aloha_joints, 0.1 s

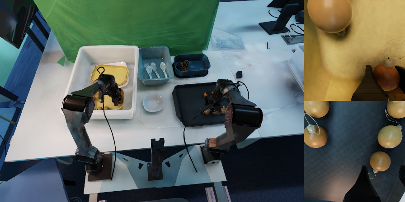R joints -13 85 -46 3 55 64, 236 -349 64, -1 1 -100, -98 -20 0, 51. L joints -15 109 -69 -6 48 -103, 358 188 32, 9 -9 -99, 100 3 9, 36. Camera -179 15 893, 51 -3 -86, -7 -100 -1
[-0.269, 1.899, -1.208, -0.100, 0.838, -1.800, 0.36, -0.228, 1.492, -0.809, 0.044, 0.955, 1.114, 0.51]

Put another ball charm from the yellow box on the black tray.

[-0.268, 1.823, -1.267, -0.095, 0.974, -1.788, 0.25, -0.230, 1.456, -0.855, 0.036, 1.049, 1.124, 0.52]
